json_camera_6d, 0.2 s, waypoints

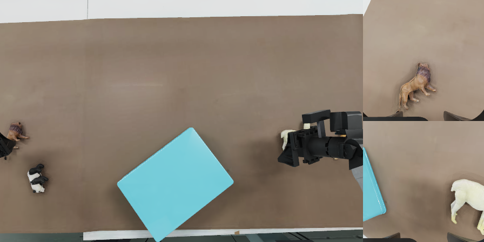R 348 118 755, -46 3 89, 88 -16 45, 74. L -589 88 771, -15 -37 92, 95 -31 3, 65. Camera 865, -1 -14 -99
{"right": {"position": [0.348, 0.118, 0.755], "rotation": [-0.157, -0.986, -0.048, 0.876, -0.162, 0.455], "gripper": 0.074}, "left": {"position": [-0.589, 0.088, 0.771], "rotation": [-0.270, -0.877, -0.397, 0.951, -0.307, 0.033], "gripper": 0.065}}

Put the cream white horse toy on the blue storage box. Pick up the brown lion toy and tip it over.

{"right": {"position": [0.373, 0.105, 0.757], "rotation": [-0.349, -0.915, -0.203, 0.810, -0.403, 0.426], "gripper": 0.074}, "left": {"position": [-0.592, 0.092, 0.786], "rotation": [-0.255, -0.894, -0.368, 0.958, -0.285, 0.029], "gripper": 0.064}}
